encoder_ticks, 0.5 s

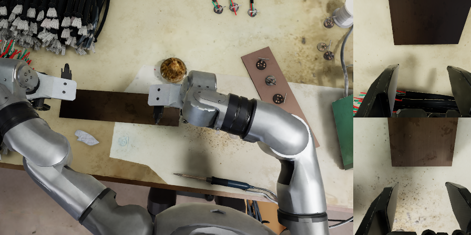R joints -107 -8 72 22 38 77 57, 265 74 50, -1 13 -99, 100 6 0, 53. L joints -82 77 -92 79 -14 -45 -80, 250 424 45, -1 15 -99, -100 -5 0, 53. Camera 132 68 610, 19 4 -98, 14 -99 -1
826,1953,2870,2294,2484,2926,2691,53,1113,2919,997,2946,1889,1537,1135,53

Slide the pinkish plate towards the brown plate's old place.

793,1820,2946,2220,2469,2824,2785,80,1113,2919,997,2946,1889,1537,1135,52
